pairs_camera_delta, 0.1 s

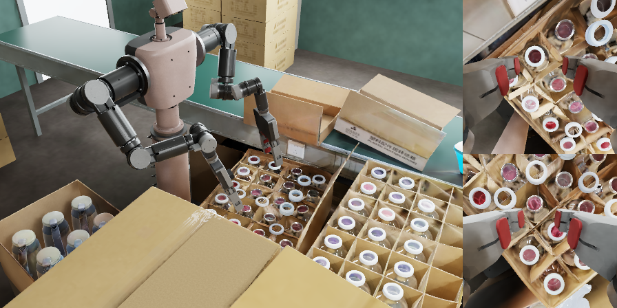R 17 202 1930, 34 69 64, 36 53 -77, 72. L 199 16 2190, 20 75 63, 39 53 -75, 97. Camera 1319, 0 -83 -56

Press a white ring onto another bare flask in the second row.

R: position x=+8 y=-28 z=+30 rotation rx=+0.0 ry=-1.3 rz=-0.9 grip=+1 | L: position x=+51 y=+16 z=-34 rotation rx=+0.0 ry=+0.5 rz=-0.4 grip=+8
